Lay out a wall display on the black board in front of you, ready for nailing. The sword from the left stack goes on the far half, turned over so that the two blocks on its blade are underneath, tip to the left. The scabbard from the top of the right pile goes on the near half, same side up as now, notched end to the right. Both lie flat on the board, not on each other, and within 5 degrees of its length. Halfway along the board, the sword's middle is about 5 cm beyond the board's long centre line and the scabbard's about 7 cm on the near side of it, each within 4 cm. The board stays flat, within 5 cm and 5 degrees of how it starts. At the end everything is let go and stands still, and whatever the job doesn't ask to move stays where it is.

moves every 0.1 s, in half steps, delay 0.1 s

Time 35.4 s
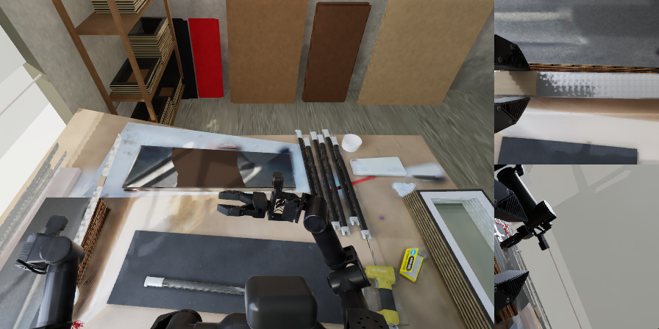C549 R475679357401487500495537593061e588732309 L329745322481597514598519503033e386697253

L505486512504500502490
L505486512e498484498
L505486510e498484498
L505486508
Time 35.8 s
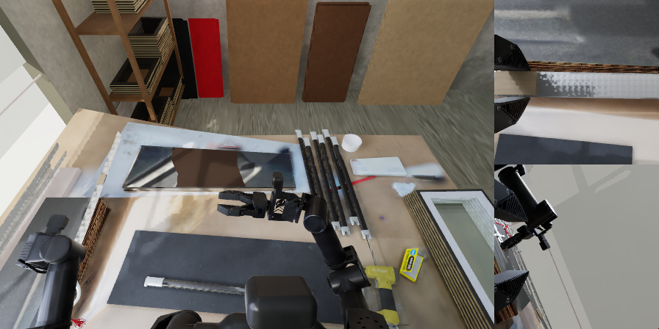C549 R475679357401487500495537593061e588732309 L331744323480597515598519504033e386696253

L505488510
L505486512504500500490
L505486512
L505488510
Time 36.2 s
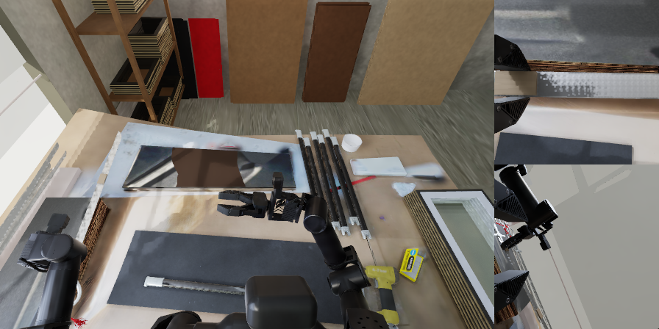C549 R475679357401487500495537593061e588732309 L332743324480597515598519504033e386695253

L503490510
L501490510
L501490508
L501490508
L501490508
L499490508
L499490508
